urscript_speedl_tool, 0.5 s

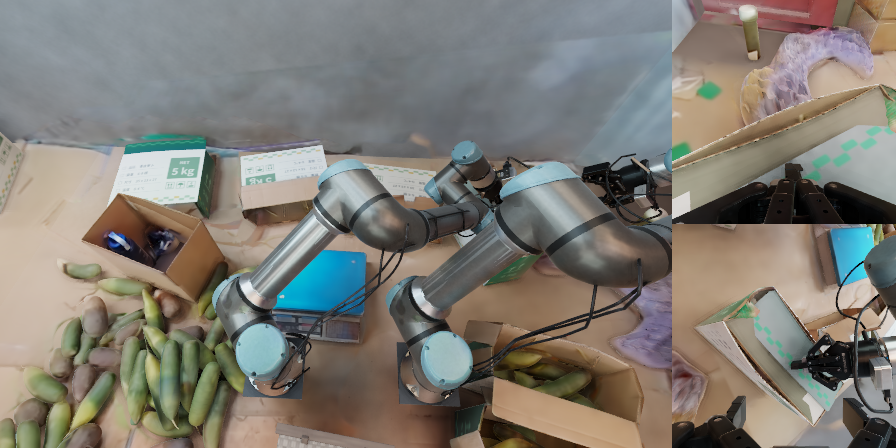R 688 829 595, -51 82 25, -75 -57 35, 88. L 561 1007 664, 63 77 -12, -18 0 -98, 1. Camera 1272, -1 86 51, 100 1 0

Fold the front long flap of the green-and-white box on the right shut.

speedl(in_tool([0.000, 0.000, 0.000, 0.00, 0.00, 0.00]), a=5) # right
rq_move(0) # right
speedl(in_tool([0.038, 0.020, -0.097, 0.00, 0.00, 0.00]), a=5) # left
rq_move(137) # left
